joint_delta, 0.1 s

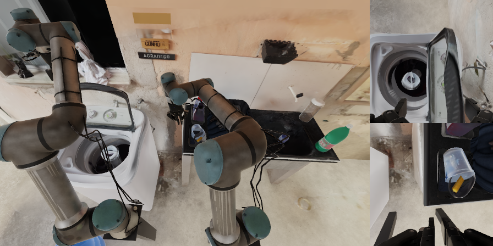R joints 114 -64 74 -88 -97 206, 518 41 304, -14 -20 -97, 1 -98 20, 14. L joints 109 -60 35 -66 -90 112, 590 651 540, 2 0 -100, 100 -4 2, 87. Camera -104 -2 1078, 62 1 -78, 4 -100 2

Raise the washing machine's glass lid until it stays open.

R500500500500500500499 L503488510502500503501
